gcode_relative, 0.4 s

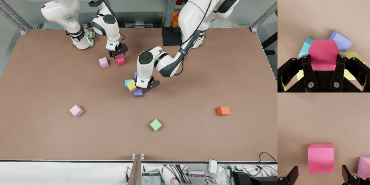R 199 -154 82, 0 0 -100, 45 -89 0, 88. L 492 54 113, 0 0 -100, 50 -87 0, 54. Camera 830 28 935, -33 -2 -94, 0 100 -2

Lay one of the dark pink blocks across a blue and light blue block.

T1 G91 G1 X1.4 Y2.5 Z-9.8 A0.0 B0.0 C0.0 S88.4
T2 G91 G1 X0.2 Y-1.4 Z-4.1 A0.0 B0.0 C0.0 S13.1
